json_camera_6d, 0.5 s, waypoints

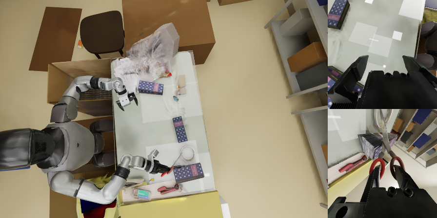R 16 326 734, 83 40 39, 55 -50 -67, 31. L -204 -12 841, 22 73 64, -93 36 -9, 81. Camera 933, 0 -19 -98
{"right": {"position": [0.016, 0.326, 0.734], "rotation": [0.073, -0.768, 0.636, 0.550, -0.501, -0.668], "gripper": 0.031}, "left": {"position": [-0.204, -0.012, 0.841], "rotation": [0.296, 0.575, -0.763, -0.929, 0.360, -0.089], "gripper": 0.081}}

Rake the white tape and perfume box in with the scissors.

{"right": {"position": [-0.050, 0.347, 0.737], "rotation": [-0.154, -0.766, 0.624, 0.440, -0.618, -0.651], "gripper": 0.000}, "left": {"position": [-0.204, -0.012, 0.842], "rotation": [0.296, 0.572, -0.765, -0.928, 0.361, -0.089], "gripper": 0.081}}
